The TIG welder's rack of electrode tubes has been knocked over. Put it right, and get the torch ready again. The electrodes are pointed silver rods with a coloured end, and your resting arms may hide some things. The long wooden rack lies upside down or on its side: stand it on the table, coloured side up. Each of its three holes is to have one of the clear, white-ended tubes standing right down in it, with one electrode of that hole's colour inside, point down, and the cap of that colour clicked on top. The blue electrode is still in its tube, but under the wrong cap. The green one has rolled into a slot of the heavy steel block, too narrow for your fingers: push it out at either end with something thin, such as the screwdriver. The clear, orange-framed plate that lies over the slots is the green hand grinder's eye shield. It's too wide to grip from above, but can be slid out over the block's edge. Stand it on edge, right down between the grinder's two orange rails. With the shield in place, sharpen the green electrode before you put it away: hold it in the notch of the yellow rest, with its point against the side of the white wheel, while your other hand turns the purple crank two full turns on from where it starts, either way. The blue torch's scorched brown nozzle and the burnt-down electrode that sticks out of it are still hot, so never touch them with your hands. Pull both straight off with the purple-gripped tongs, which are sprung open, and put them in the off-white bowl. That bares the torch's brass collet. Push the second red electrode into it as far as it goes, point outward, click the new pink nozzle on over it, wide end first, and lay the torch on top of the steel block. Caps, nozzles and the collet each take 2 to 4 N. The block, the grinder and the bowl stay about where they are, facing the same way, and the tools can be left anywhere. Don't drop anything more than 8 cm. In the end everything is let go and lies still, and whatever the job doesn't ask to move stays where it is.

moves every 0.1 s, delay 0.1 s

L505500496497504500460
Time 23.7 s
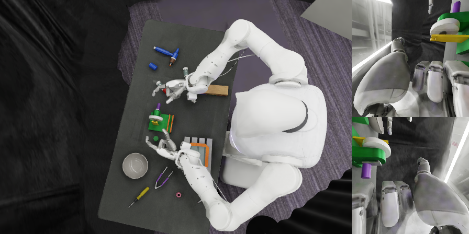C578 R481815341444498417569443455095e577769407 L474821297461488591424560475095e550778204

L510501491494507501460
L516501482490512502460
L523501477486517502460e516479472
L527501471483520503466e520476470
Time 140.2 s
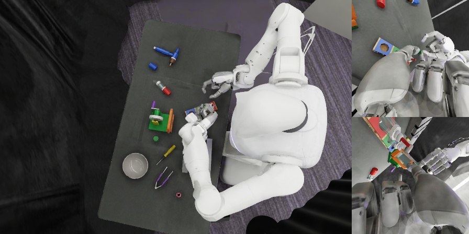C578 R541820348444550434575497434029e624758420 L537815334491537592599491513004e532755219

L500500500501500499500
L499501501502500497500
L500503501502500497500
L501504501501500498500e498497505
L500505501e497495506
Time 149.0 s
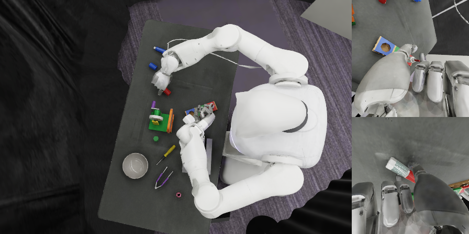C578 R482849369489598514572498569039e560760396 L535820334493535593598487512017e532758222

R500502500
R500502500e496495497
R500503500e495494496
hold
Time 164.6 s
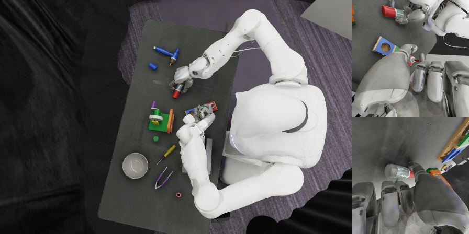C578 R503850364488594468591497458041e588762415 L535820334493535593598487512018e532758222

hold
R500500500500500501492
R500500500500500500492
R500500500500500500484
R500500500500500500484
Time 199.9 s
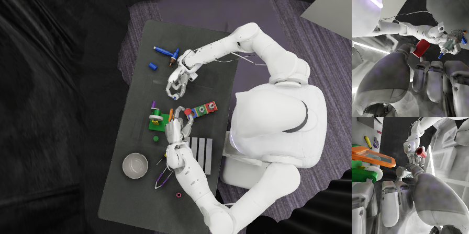C578 R500810346514504401595470513026e588779407 L512790320551535579418491557025e546767202

R487497511 L540526524488506507490
R492498507 L541527525488506507490
R496500503e502509494 L540526525488506507490
Re505511494 L540525524488506507490
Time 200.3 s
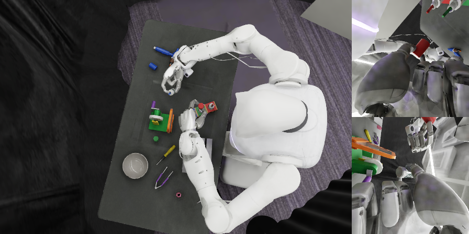C578 R495809350514504401595470513026e584779405 L528801329552552568424494564025e543768205

L535523521490505507490
L530520519491504506490
L520520513494503503490
L512520507497502502490
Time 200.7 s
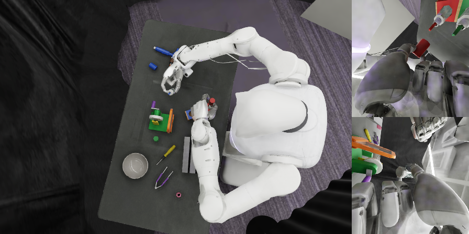C578 R495809350514504401595470513026e585782404 L543812339551567554429497570025e538770214

Re505508496 L506516503
Re505510495 L502512501
L500506501
hold
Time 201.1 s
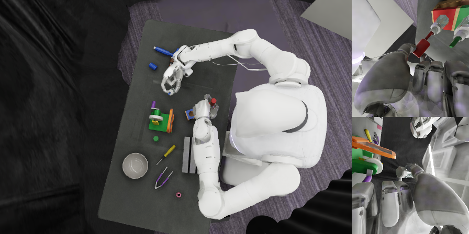C578 R495809350514504401595470513026e586784402 L546819340550570551430498571025e538772217

hold
hold
L501501499502500499490
L502502498504500499490
L501504498503500499490
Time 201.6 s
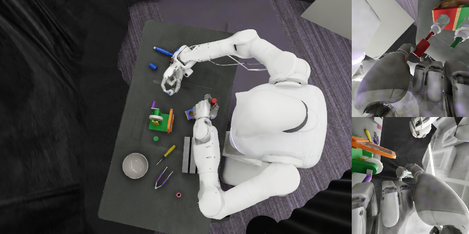C578 R495809350514504401595470512026e586784402 L546819341551569552430498572025e538773217

L500506499
L500508499
L501509500
L501510500
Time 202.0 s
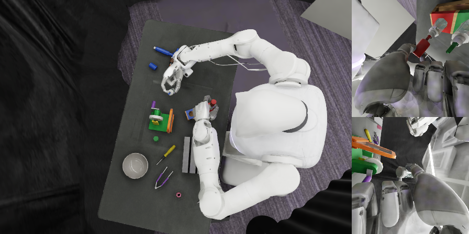C578 R495809350514504401595470513026e586784402 L546822340551567554430496571025e539774217

L501512500
L500510500
L500506500
L501505501
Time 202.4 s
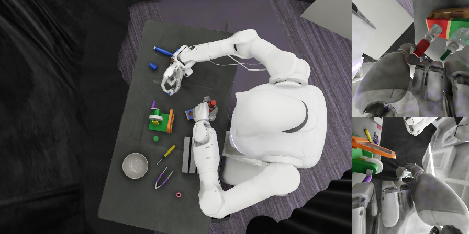C578 R495809350514504401595470513026e586784402 L546826340551567554430496571025e540776218

L501506501
L501507500
L501507500
L500506500
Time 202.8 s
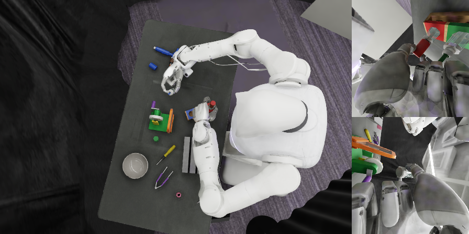C578 R495809350514504401595470513026e586784402 L547829340551567554430496571025e540777219

L500505500
L501504500
L501503499
L500503499
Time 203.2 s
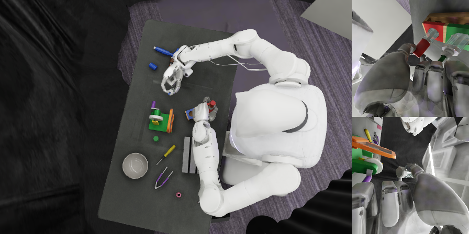C578 R495809350514504401595470513026e586784402 L547830341552566554430496572025e540778219

L500503499
L500503499
L500503499
L500503499
L500503499
L500503498
L500503498
L500503499
L500503499
L500503499
L500503499500500500517
L500503498500500500517
L500503498499500500508
hold
